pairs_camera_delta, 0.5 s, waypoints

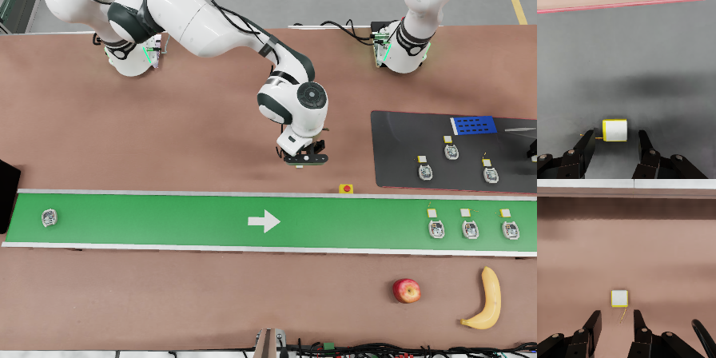R 107 -78 1064, 1 33 94, -100 2 1, 38. L 935 -84 1112, 1 31 95, -99 -11 5, 50. Camera 1055, -2 -33 -94

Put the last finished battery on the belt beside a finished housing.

R: rotation rx=-0.1 ry=-0.1 rz=+0.0 grip=+1 | L: position x=+1 y=+8 z=+2 rotation rx=-1.3 ry=+0.3 rz=+0.2 grip=-1
